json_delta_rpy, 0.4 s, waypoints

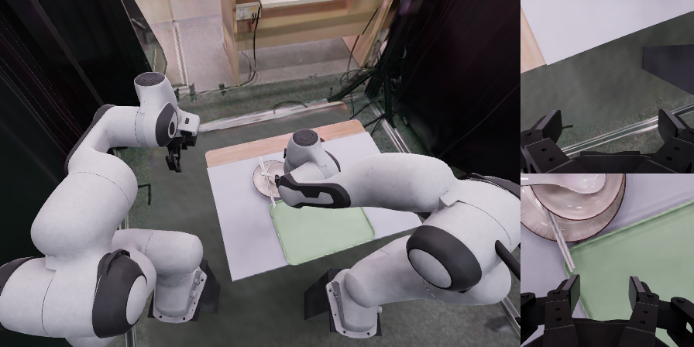R 304 -71 179, 1 -1 -100, -3 -100 1, 45. L 319 312 318, -4 -2 -100, -100 -2 4, 85. Camera -183 33 1122, 50 2 -86, 7 -100 2

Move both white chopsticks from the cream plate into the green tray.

{"right": {"position": {"x": -1.7, "y": 64.9, "z": -47.0}, "rotation": {"roll": 0.4, "pitch": 0.7, "yaw": 22.7}}}
